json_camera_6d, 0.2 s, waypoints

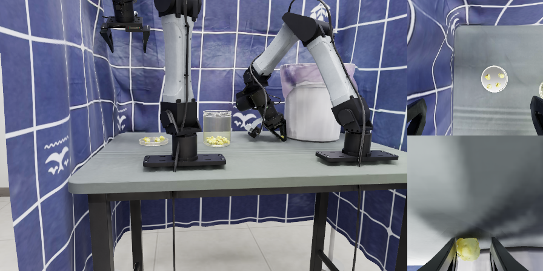R 285 5 1006, 50 85 16, -3 -18 98, 33. L -240 -280 879, -5 77 63, 99 -3 13, 98. Camera 204, 1 -98 -19
{"right": {"position": [0.285, 0.005, 1.006], "rotation": [-0.864, 0.499, 0.067, -0.026, -0.176, 0.984], "gripper": 0.033}, "left": {"position": [-0.240, -0.280, 0.879], "rotation": [-0.119, -0.631, 0.767, 0.991, -0.034, 0.126], "gripper": 0.098}}

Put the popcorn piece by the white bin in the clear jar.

{"right": {"position": [0.284, 0.008, 0.998], "rotation": [-0.858, 0.511, 0.057, -0.027, -0.156, 0.987], "gripper": 0.008}, "left": {"position": [-0.240, -0.280, 0.879], "rotation": [-0.119, -0.631, 0.766, 0.991, -0.033, 0.126], "gripper": 0.098}}
